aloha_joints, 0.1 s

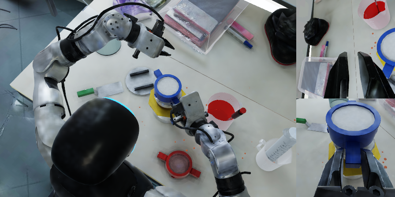R joints -34 -53 13 -35 65 56 13, 289 -35 148, 48 77 -42, 84 -54 -1, 18. L joints -85 60 -41 0 -26 25 -64, 361 37 268, 38 -71 -59, -79 8 -61, 10. Camera -79 -151 927, 39 22 -89, 50 -87 0
[-1.481, 1.053, -0.724, 0.002, -0.461, 0.428, -1.111, 0.13, -0.599, -0.920, 0.231, -0.612, 1.137, 0.970, 0.233, 0.22]

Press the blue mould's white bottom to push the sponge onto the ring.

[-1.558, 0.941, -0.773, -0.051, -0.603, 0.937, -1.073, 0.11, -0.599, -0.918, 0.225, -0.609, 1.128, 0.967, 0.227, 0.00]
